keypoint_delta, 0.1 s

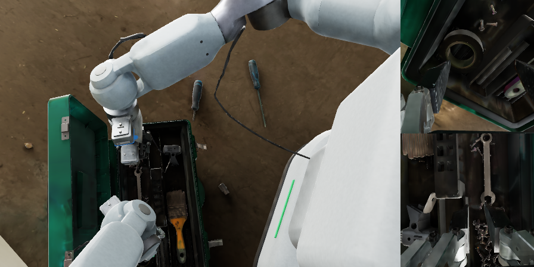R -166 905 196, 5 94 -35, -99 0 -14, 19. L -139 907 -33, -4 99 -16, 73 14 67, 67. Camera 1100, 0 95 30, 100 0 0

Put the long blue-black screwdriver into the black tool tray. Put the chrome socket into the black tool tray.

R519496527510501508501503506 L511489521503501504496500499
